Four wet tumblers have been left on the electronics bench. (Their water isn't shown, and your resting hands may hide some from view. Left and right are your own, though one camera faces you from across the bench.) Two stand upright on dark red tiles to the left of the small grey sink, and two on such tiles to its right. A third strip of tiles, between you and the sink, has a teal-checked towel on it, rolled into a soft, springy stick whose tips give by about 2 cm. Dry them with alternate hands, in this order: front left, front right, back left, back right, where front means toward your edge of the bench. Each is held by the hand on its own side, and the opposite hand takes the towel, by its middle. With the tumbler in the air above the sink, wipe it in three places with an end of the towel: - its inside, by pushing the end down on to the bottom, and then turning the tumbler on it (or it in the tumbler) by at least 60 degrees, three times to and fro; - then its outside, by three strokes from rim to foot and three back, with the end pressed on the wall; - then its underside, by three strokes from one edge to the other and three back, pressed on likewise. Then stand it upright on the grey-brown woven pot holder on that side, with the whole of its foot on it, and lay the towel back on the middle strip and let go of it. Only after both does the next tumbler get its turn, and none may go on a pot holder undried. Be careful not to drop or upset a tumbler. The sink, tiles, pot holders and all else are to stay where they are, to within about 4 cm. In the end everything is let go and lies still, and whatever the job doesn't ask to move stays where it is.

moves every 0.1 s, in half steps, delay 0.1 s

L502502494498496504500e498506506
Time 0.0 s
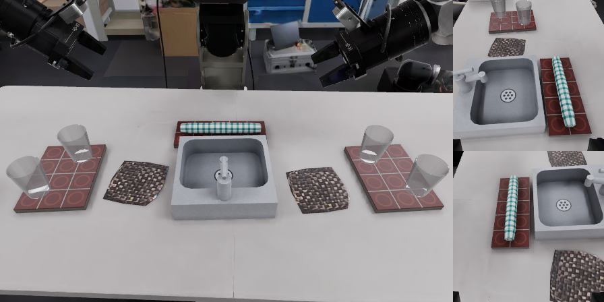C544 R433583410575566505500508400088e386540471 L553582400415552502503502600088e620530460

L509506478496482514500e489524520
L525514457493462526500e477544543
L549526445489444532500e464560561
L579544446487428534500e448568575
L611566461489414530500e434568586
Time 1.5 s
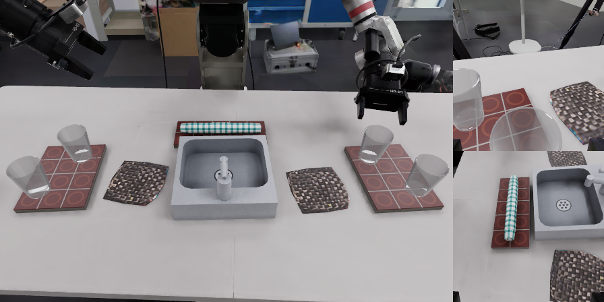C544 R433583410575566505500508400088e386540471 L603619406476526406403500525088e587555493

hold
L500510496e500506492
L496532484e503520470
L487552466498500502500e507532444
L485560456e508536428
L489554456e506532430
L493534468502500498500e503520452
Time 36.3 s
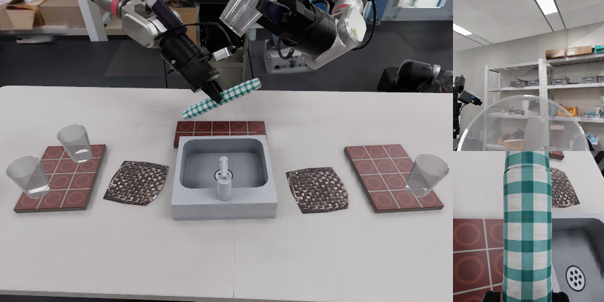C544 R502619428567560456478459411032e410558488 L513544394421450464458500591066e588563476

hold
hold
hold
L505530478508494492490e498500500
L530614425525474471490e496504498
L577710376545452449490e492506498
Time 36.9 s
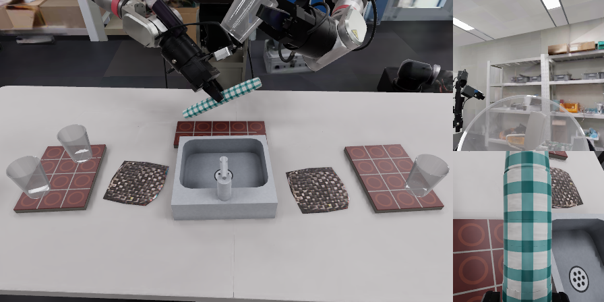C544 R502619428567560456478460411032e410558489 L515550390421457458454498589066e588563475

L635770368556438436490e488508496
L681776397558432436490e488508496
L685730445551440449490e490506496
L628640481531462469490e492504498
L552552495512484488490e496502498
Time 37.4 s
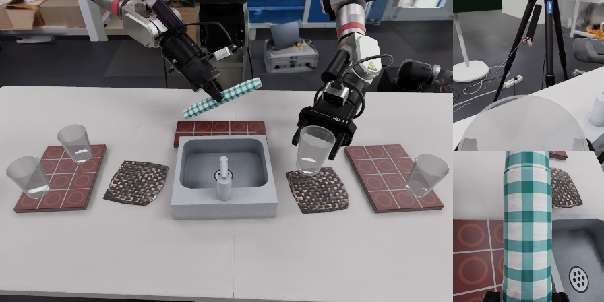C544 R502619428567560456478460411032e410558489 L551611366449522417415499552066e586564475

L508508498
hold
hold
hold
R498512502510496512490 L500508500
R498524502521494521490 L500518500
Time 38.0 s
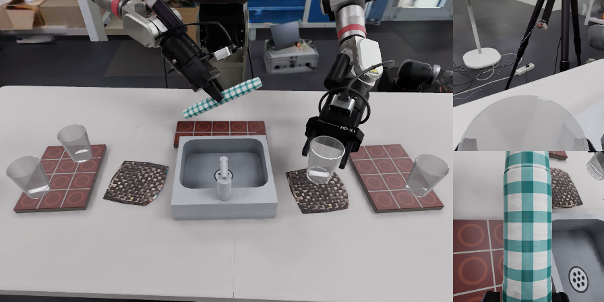C544 R502620428566562458479461410032e411559487 L555615366453526416413500549066e585565474

R504524500523494523490 L502524500
R504526502523494523490 L502524500
R504524502523494521490 L502524498
R504524502523494521490 L502524498
R502528502523494521490 L502524498
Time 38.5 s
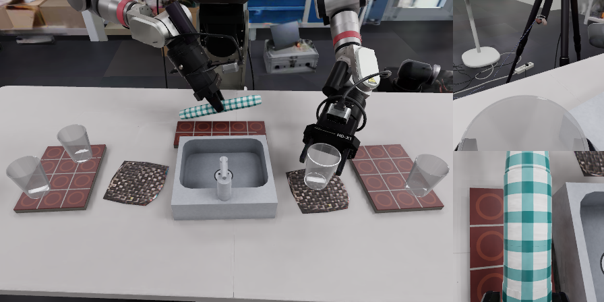C544 R501628429550584478492479402032e416566475 L555621366453526416413500549066e581567472

R502528502523494521490 L502526500
R500528502521494521490 L502524500
R502526500519494520490 L502524500
R500528500516496518490 L502524498
R500528498512496514490 L502526498
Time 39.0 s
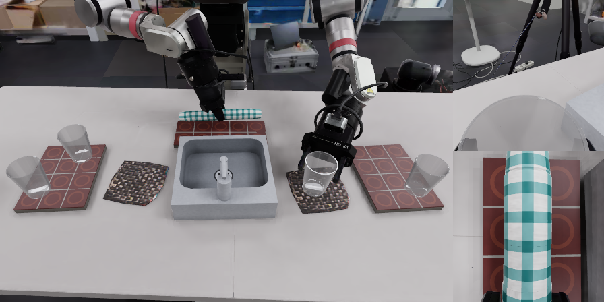C544 R502635429535593496498496400032e424571465 L555627366453526416413500549066e578569469

R500530500506498508490 L500524500
R500528500 L500524500e501502480
R498528502 L502524500e503502478
R500530502 L502526500
R500524502 L500520500
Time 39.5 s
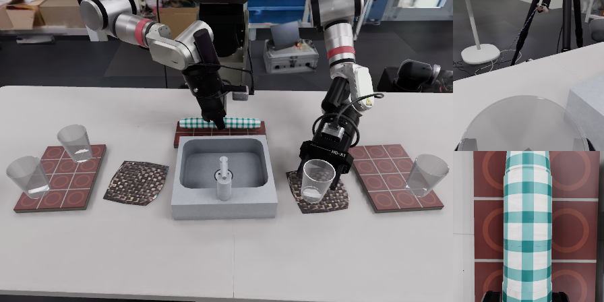C544 R501642429531595500499500400032e428573462 L555633366453526415413500549066e577570464

R500518502 L500514498
R500508502500500500531 L502508500500500500523
R500504502500500500531 L502502500500500500523
R500502504500500500526 L500500500500500500519
R500502504500500500507
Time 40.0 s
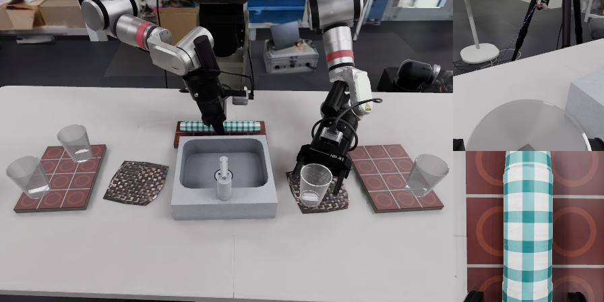C544 R501645429531595500499500400058e428573462 L555635366453526416413500549085e576571462

hold
R500502504
hold
R500484502 L504486506
R500468502 L506470510
R500448500 L510448518
R498434500 L511434524
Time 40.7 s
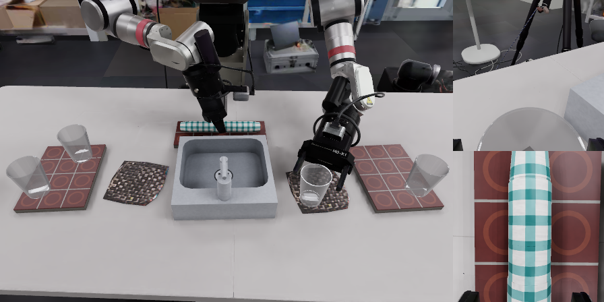C544 R502640429531595500499500400061e427572463 L556631366453526415412500548087e578570466

R482438494496506494500e466490507 L489440524500506498500
R464448489492514488500e443480524 L467450525502510498500
R444456487490522482526 L449454527502516498500
R438456486485528478526 L441458532502520496500
R430458486485528480515 L435458532502520496475
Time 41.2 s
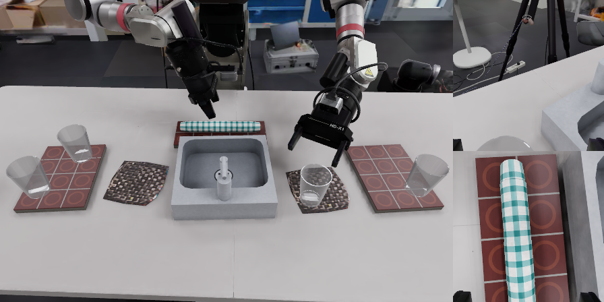C544 R494626427540591489487494401079e416567469 L549617372447527420417501555087e588563476

R432456486485528478500 L435458532502520496475
R432456486485528478500 L437458532502520496485e558464484
R430458488485528480500 L437458532504520494500e561462472
R430458488485530478500 L435456532504522494500
R430458488485530478500 L435454532500522496500
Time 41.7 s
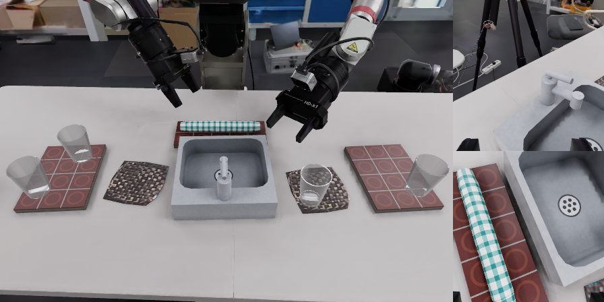C544 R477614423552578465460486409087e399549486 L533606380436532431427502569063e601554473

R430458488485528480500 L435456532502520496500
R432456488485528480500 L435456532502520496500
R438462490488524482500 L443460528502520498500
R446470491490520486500 L451468523502516498500
R468486495496512494500 L472482513500510498500
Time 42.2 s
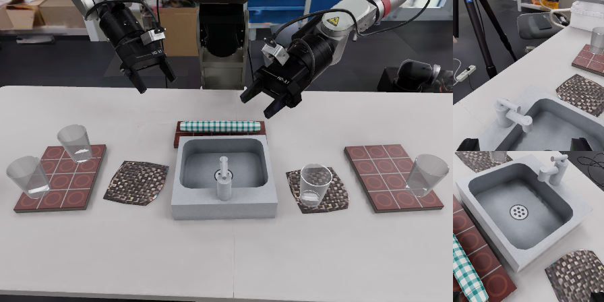C544 R460602419554560441435485425087e393530497 L517595387426536443440503580063e612545458

R488498500 L490492506
hold
hold
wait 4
R494504494498502498500e500502498
R477512481496510498500e504508500
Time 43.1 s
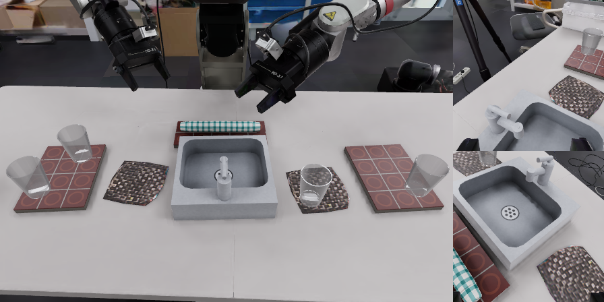C544 R458602419553560440434485427087e393528499 L516594388425536445442504582063e613543454

R455520465492518496500e512518506
R435526452488526494500e518526508
R415532446486534492500e524534509
R401532447484536490500e528538507
R393532455482538486500e532542507
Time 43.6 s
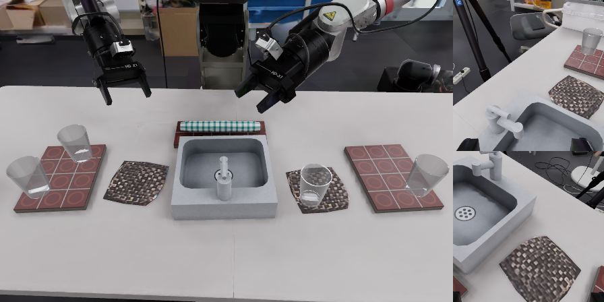C544 R442608409541551424418484445087e397533501 L516594388425536445442504582063e613543454

R391530469480536487500e536544507
R396528483482536484500e538542505
R402526497484532484500e538540503
R416524508486528484500e536538501
R432522516488524484500e532532499
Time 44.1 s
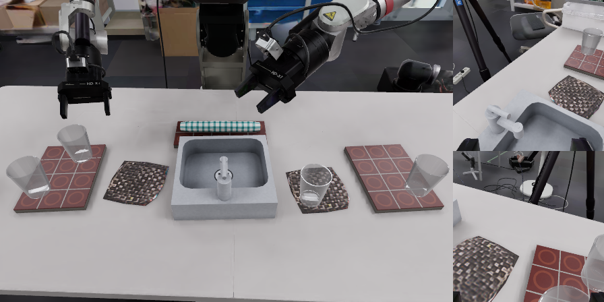C544 R414616405518532407403493479087e407544502 L516594388425536445442504582063e613543454

R450518517490518486500e528528497
R464514515494514490500e522520497
R480506509496508494500e512512498
R494502502e504506498
hold
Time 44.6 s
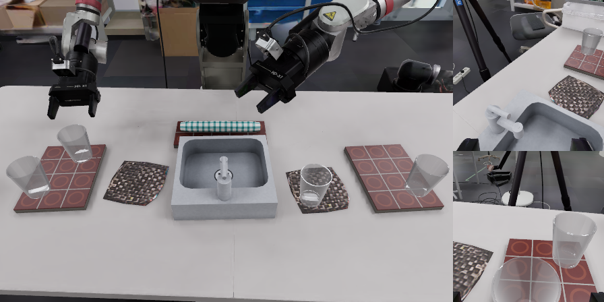C544 R406620409510526404401500490087e412549502 L516594388425536445442504582063e613543454

R502498496
R502498496
hold
hold
hold
hold
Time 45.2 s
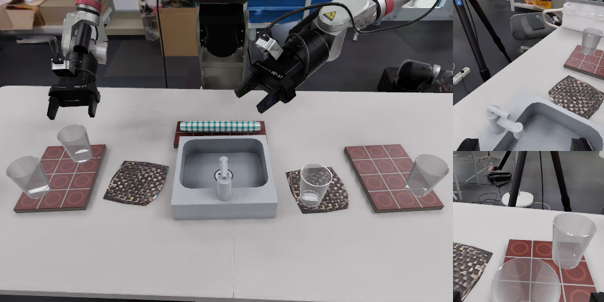C544 R406619409510526404401500490087e412550501 L516594388425536445442504582063e613543454

R500508494e500508492
R501530480e499526472
R505554466e501544448
R509564454e502550434
R509556454e502544434
R509534468e503528454
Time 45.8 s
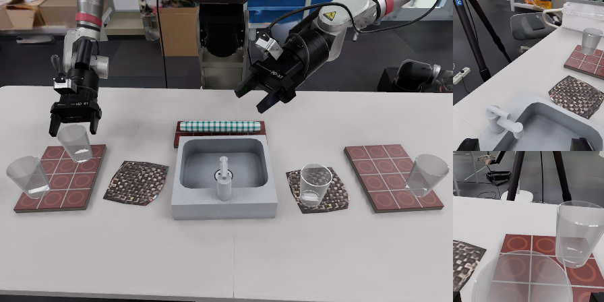C544 R406630401510526404401500490087e412557492 L516594388425536445442504582063e613543454

R506514488e502510482
R502506498
hold
hold
hold
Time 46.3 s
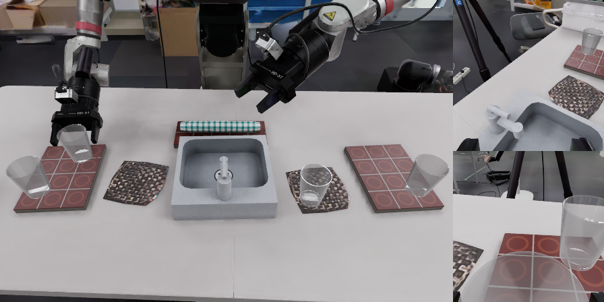C544 R407633398510526404401500490087e412560487 L516594388425536445442504582063e613544453

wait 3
L494514508502504498500e498502496
L479546537506516494500e492512486
L462586571510530490500e483520476
L453610603512544488500e475528467
L457614623510552488500e471528461
L467606629508554488500e471526457
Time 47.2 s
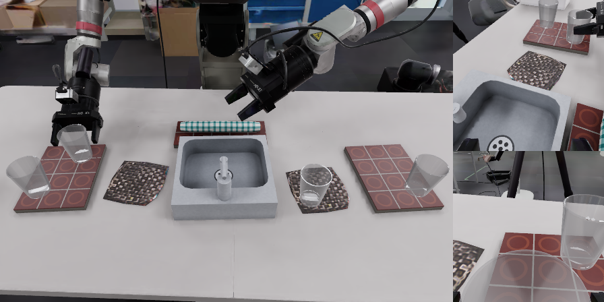C544 R407633398510526404401500490087e412560487 L508612405416544469466502594063e609547448

L483590618506550492500e471520457
L496568594502542494500e475516465
L502542558502524496500e485510478
L501516522500508500500e494504490
L500504502
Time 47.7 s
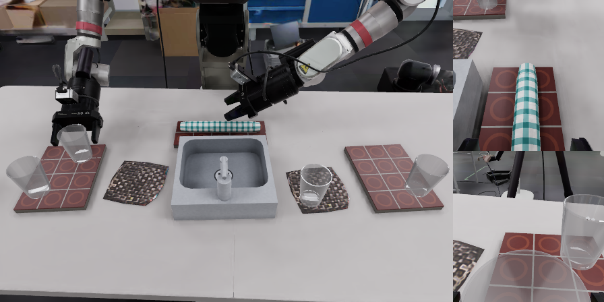C544 R407633398510526404401500490087e412560487 L505629429413550500500500600063e604551440

hold
hold
hold
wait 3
R500500500500500500460 L494508500502500484500
R500500500500500500460 L490514500501500468500
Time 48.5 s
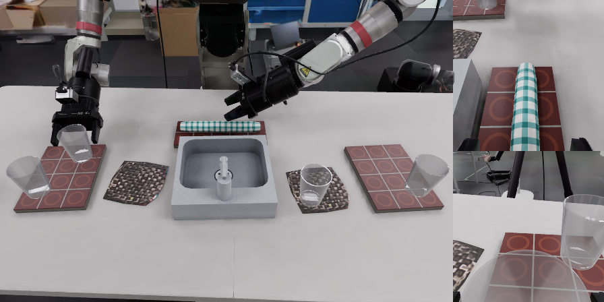C544 R407633398510526404401500490080e412560487 L505630429414552500499500600063e603551438

R500500500500500500460 L486510498497504466500
R500500500500500500460 L488512500497504466500
R500500500500500500460 L486512500499504466500
R500500500500500500460 L488512502499504466500
L490514500499504464500
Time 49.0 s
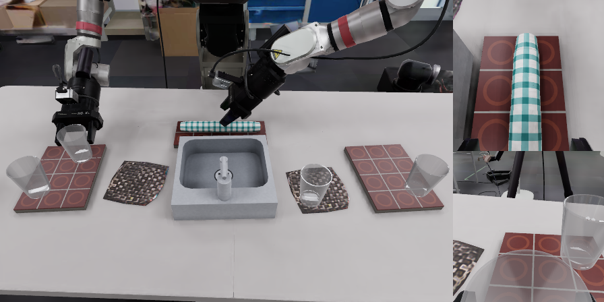C544 R407633398510526404401500490066e412560487 L502634429435576500500500600063e591547415

L490514502499504464500
L492516498499502466500e439510478
L492516500499502466500e448520493
L492520500501500472500
L490520498499502480500
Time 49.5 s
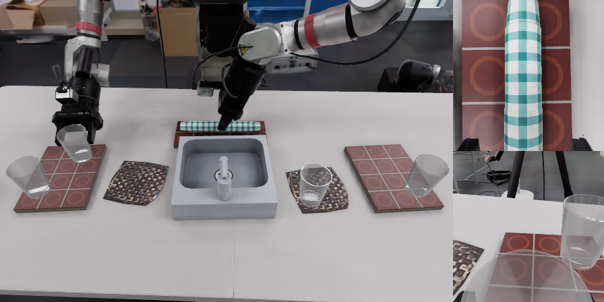C544 R407633398510526404401500490066e412560487 L501639429463593501501499600063e575547406

L498524494498500490500e490526518
L498524500e513534534
L502522502
L500518500
L498510500500500500460
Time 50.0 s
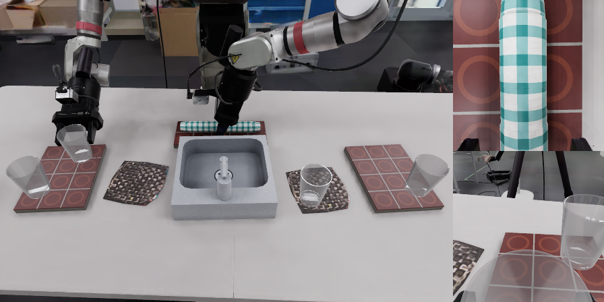C544 R407633398510526404401500490066e412560487 L500645429469595500501500600063e571552408

L498504500500500500460e508510512
L500500500500500500460e508508512
L502500500500498500470
L502500500500500500470
L502500500500500500470
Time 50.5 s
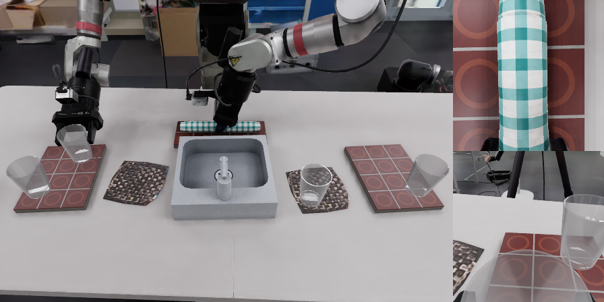C544 R407633398510526404401500490066e412560487 L499645429469595500501500600032e571553410

R500492500 L502492500
R500484502 L502484500
R506470502498490498490 L498460488502502510490
R510462500498482498490 L497442476503502520490e558472498
R534458499498470498490 L499434468503502530490e576466506
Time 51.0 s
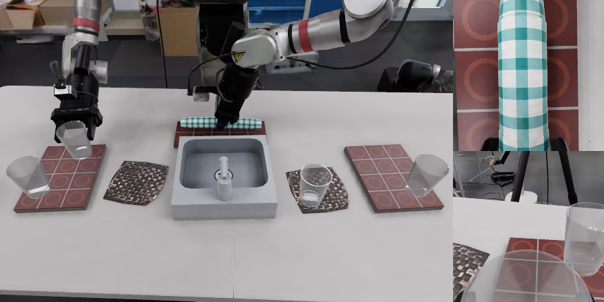C544 R408629398515525404401501485066e410557489 L500640427465594501502499600032e575550409

R554460501498462496490 L499434474505502538490
R560460500496460494490 L501434472505504540490
R562460498496460494490 L501434472505504538490
R560460494496460496490 L501436470505504538490
R558460496496460496490 L501438472505504538490
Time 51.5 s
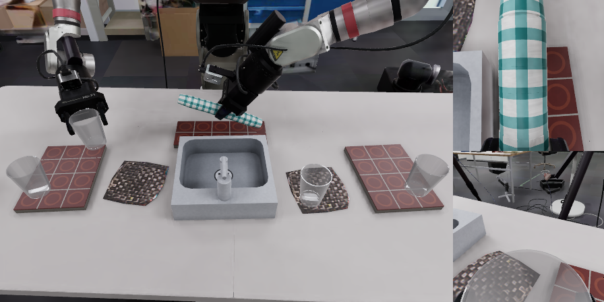C544 R422619398546522414412504454066e399550485 L500623420436576507506496600032e592539409

R556462497496460494490 L503442470503502538490
R554464497496460494490 L503446472503504538490
R548466497496460496490 L505450476505504538490
R544468499496462496490 L505456476505504536490
R524482497498478496490 L504478486503502520490
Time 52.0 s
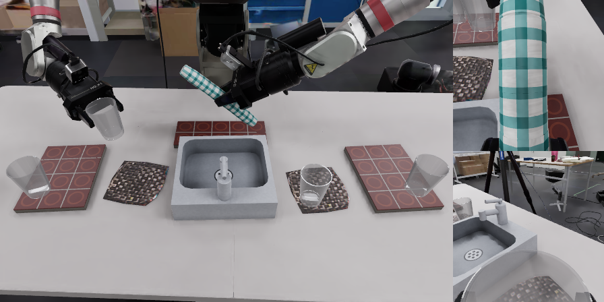C544 R435610398574516435434506425066e391546474 L500608414413548513512494599032e597529407

R506496498498494500490 L502496494
hold
hold
hold
hold
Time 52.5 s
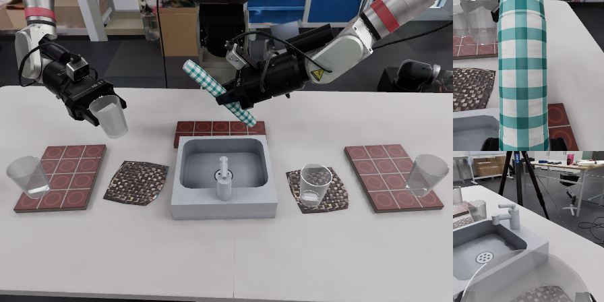C544 R437609397578515440439505421066e390545471 L500606413411543514512494599032e597529407

L494492496500500504490e502502502
L480470485500498514490e502508506
L463444469501494526490e504516512
L459420457503494538490e506524518
L465404451503496544490e507528522
L479398451503500544490e509530526
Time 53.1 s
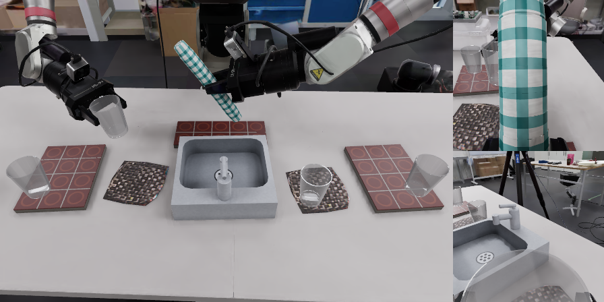C544 R437609397578515440439505421066e390545471 L492590405402518512511495599032e599533411

L497400454503502542490e511530530
L517410458503504536490e511530534
L531426465503506528490e511526534
L541444473501508520490e511522532
L544462481500508512490e509518528
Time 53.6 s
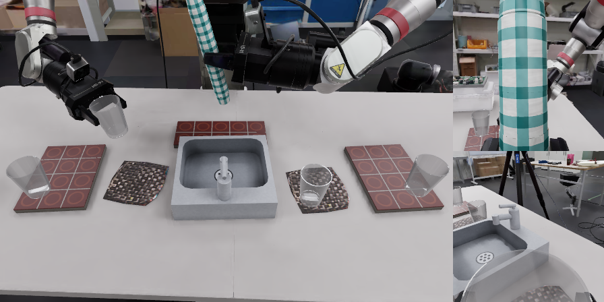C544 R437609397578515440439505421066e390545471 L496569396402490517518496598032e601539417

L536478487500504508490e509514522
L522490491e504508514
L508496496e502504506
hold
hold
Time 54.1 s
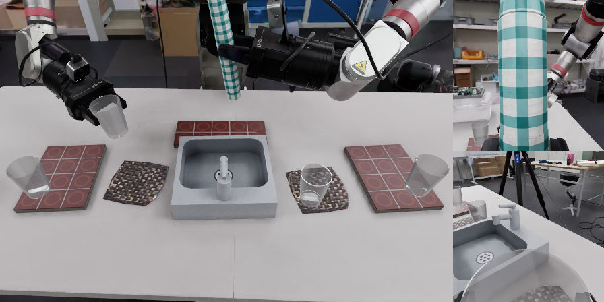C544 R437609397578515440439505421066e390546471 L502565394403486520521497598032e602541422

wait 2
R518506496502498498490e504508494
R572518484504492494490e517528478
R645526472504484492490e537552455
R707518466502474490490e554566435
R743500472500466490490e568568418
